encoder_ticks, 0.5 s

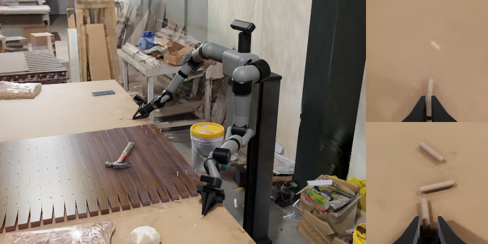R joints -20 76 -57 -74 89 -20 0, 403 -567 12, 78 -26 -57, -31 -95 1, 14. L joints 10 -6 46 -109 -1 42 -2, 403 536 13, 56 60 -57, 73 -69 0, 5. Camera 902 1708 826, -31 -89 -34, -94 34 0
1825,2910,1405,1210,3066,1823,2045,14,2165,1978,2567,811,2031,2522,2025,5

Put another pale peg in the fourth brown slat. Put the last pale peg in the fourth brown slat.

1827,2899,1411,1222,3064,1821,2042,14,2165,1978,2567,811,2031,2522,2025,2
